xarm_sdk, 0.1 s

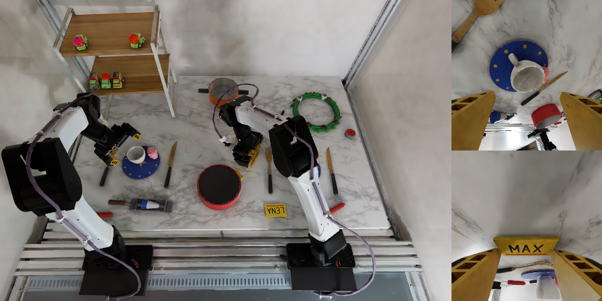R 351 -120 13, -16 -30 -94, 87 -49 1, 68. L 337 320 94, 13 -30 -94, 71 -63 30, 88. Camera -109 -6 850, 50 -1 -86, -1 -100 1
right.set_servo_cartesian([350.8, -119.9, 13.4, 179.6, 19.7, 60.2])
right.set_gripper_position(626)
left.set_servo_cartesian([337.2, 319.8, 94.0, 162.1, 7.7, 45.8])
left.set_gripper_position(805)

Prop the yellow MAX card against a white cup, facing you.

right.set_servo_cartesian([349.1, -121.4, 15.4, 180.0, 20.6, 60.4])
right.set_gripper_position(570)
left.set_servo_cartesian([337.2, 319.8, 94.1, 162.1, 7.7, 45.8])
left.set_gripper_position(817)
